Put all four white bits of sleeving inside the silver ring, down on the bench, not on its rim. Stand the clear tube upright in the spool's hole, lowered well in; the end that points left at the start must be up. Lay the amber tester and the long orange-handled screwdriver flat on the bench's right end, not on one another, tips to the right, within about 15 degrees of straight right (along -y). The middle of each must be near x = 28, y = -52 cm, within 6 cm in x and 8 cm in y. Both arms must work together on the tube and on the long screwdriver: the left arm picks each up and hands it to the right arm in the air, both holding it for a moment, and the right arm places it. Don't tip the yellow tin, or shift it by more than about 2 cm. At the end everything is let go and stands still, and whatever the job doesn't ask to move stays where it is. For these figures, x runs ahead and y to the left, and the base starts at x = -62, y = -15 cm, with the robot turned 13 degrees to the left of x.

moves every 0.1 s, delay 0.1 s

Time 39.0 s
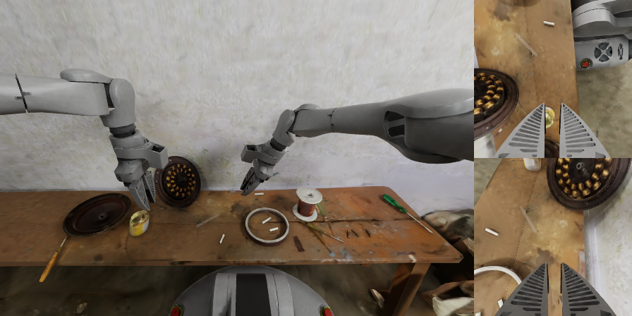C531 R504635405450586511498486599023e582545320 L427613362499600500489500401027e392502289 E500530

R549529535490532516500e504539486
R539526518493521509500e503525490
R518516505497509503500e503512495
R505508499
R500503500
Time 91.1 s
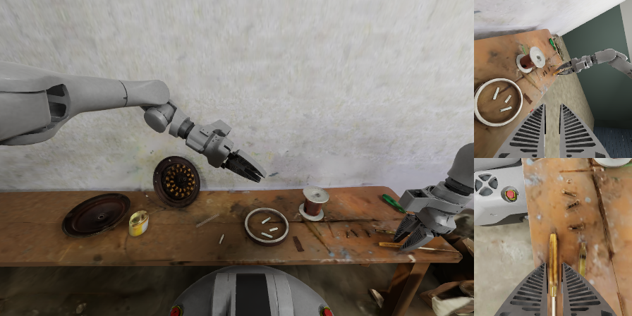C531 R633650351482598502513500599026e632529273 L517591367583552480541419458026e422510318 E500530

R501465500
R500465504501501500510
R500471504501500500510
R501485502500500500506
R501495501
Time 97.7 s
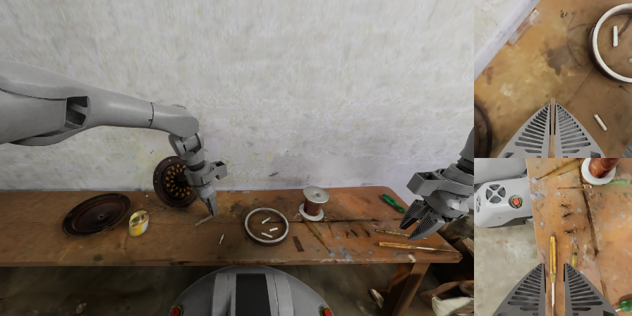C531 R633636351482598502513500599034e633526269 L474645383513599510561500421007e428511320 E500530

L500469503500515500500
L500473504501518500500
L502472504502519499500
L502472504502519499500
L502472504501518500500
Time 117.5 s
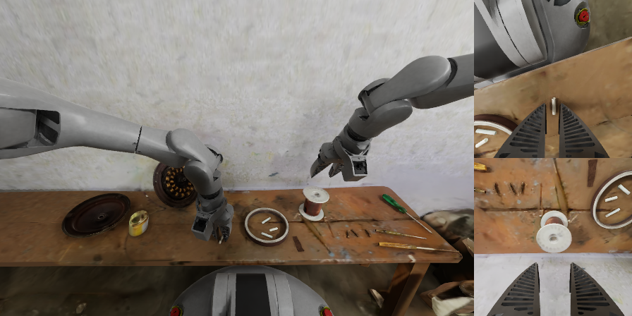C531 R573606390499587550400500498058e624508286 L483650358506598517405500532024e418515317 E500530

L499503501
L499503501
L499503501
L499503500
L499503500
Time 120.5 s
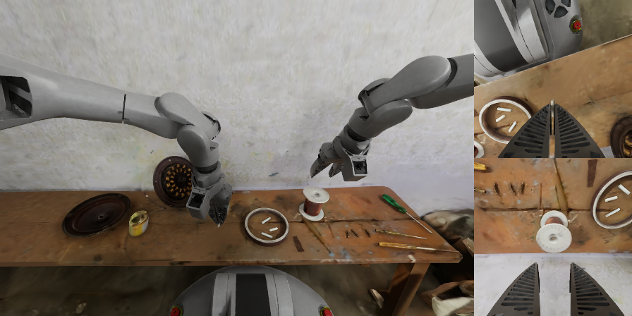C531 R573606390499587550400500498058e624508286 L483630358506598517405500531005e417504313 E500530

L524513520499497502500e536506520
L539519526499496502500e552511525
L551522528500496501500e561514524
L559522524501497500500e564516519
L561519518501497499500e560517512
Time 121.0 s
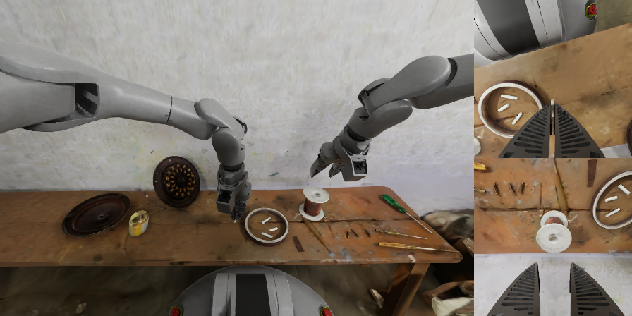C531 R573606390499587550400500498058e624508286 L499637369502599516403498526005e435507321 E500530

L554515511501498498500e550515506
L537510505e532510503
L517505502e514505501
L505503501
hold
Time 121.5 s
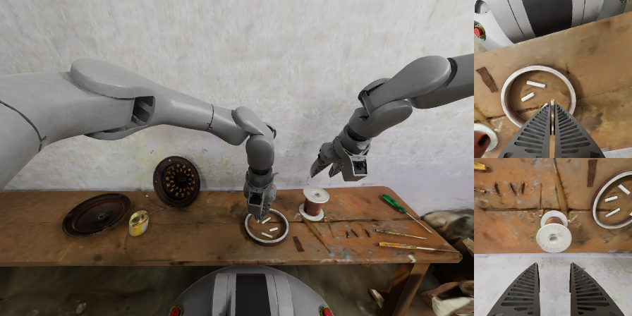C531 R573606390499587550400500498058e624508286 L517641373503598517403499524005e453512324 E500530

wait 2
L500509500
L499517498
L498518499
L498515499
L498511501
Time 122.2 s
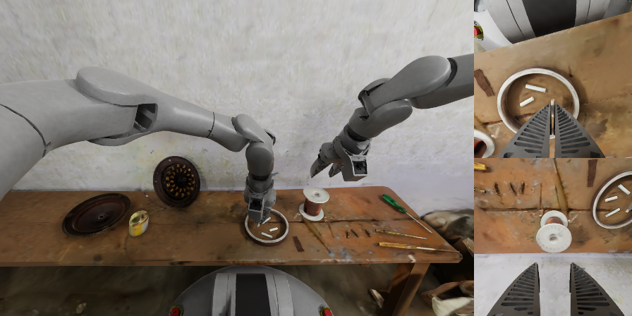C531 R573606390499587550400500498058e624508286 L517647372504598517403500524005e454515324 E500530

L498509501
L499507502
L499506502
L498504501500500500520
L498502501500500500520
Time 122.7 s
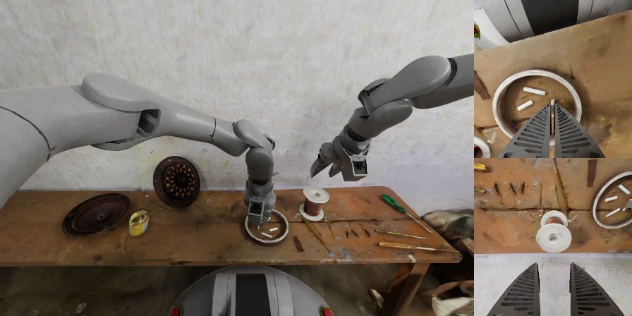C531 R573606390499587550400500498058e624508286 L517650372504598517403500523009e454517324 E500530

L498496501500500500512
L498491501
L498477501
L500465500
L500455501501500500537
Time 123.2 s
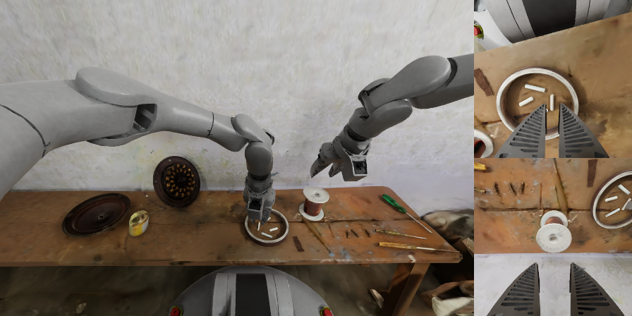C531 R573606390499587550400500498058e624508286 L517644372504599517403500523023e453514324 E500530

L499452501501500501537
L498450501501501501520
L499450501
L499469502
L499489502e501489496
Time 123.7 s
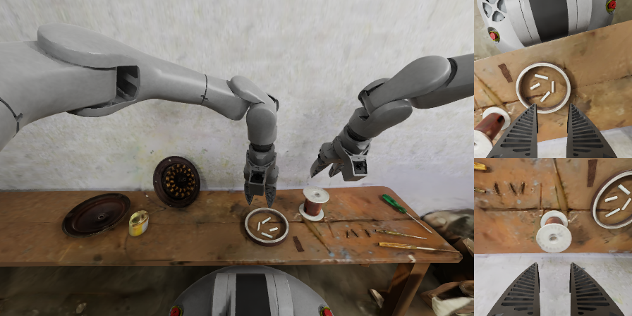C531 R573606390499587550400500498058e624508286 L517622372504598517403500523059e450502321 E500530

L498499500e502495498
hold
hold
hold
hold
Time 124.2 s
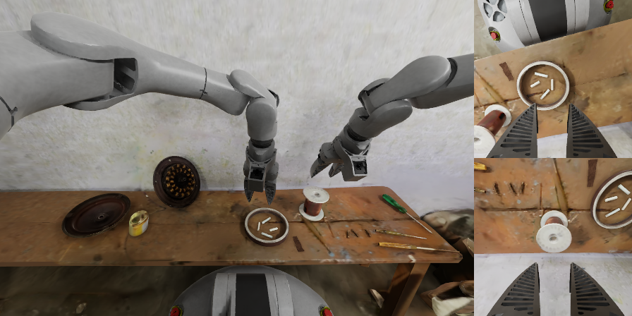C531 R573606390499587550400500498058e624508286 L517620373504598518403499523059e450499320 E500530

hold
hold
hold
hold
hold
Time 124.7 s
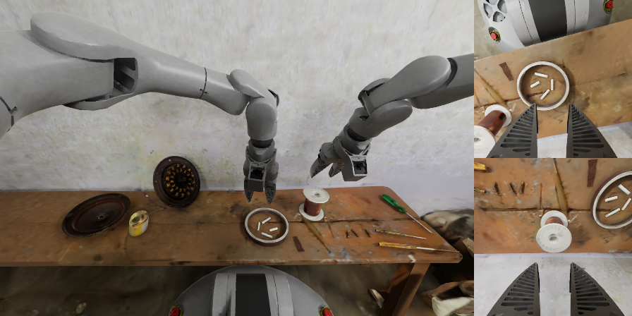C531 R573606390499587550400500498058e624508286 L517620373504598518403499523059e450499320 E500530

hold
hold
hold
hold
hold
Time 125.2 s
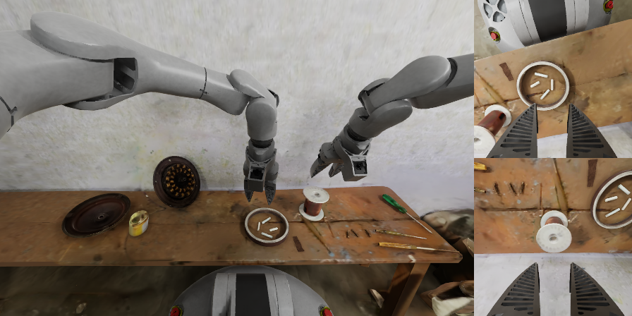C531 R573606390499587550400500498058e624508286 L517620373504598518403499523059e450499320 E500530

done
